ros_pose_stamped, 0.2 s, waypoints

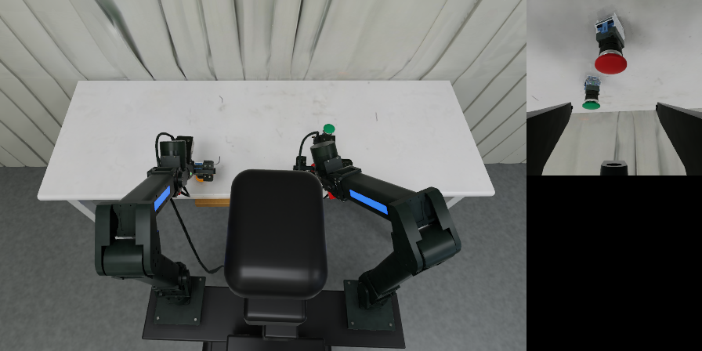R 378 -134 140, 67 -1 -74, 3 100 2, 84. L 360 260 128, 61 -1 -79, 3 100 1, 84. Camera -125 40 974, 48 0 -88, 2 -100 2
right_pose: {position: {x: 0.3777, y: -0.1343, z: 0.1396}, orientation: {x: 0.020, y: 0.933, z: 0.003, w: 0.358}}
right_gripper: {position: 0.0838}
left_pose: {position: {x: 0.3604, y: 0.2596, z: 0.1279}, orientation: {x: 0.017, y: 0.947, z: -0.002, w: 0.321}}
left_gripper: {position: 0.0838}

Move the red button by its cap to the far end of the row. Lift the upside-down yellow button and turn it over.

right_pose: {position: {x: 0.3815, y: -0.1312, z: 0.1313}, orientation: {x: 0.023, y: 0.936, z: -0.004, w: 0.351}}
left_pose: {position: {x: 0.3685, y: 0.2598, z: 0.1236}, orientation: {x: 0.024, y: 0.949, z: -0.005, w: 0.313}}
